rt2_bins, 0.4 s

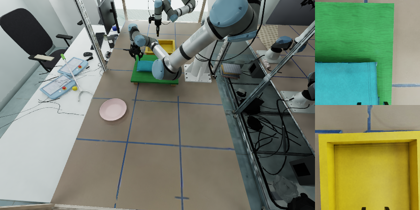R 435 -410 192, 0 -1 -100, 0 -100 1, 30. L 611 32 177, 0 -4 -100, 100 0 0, 35. Camera 367 1124 995, 2 -57 -82, -100 -5 1

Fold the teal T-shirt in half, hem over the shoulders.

0 128 128 128 128 128 128 168 103 194 155 113 127 128 154
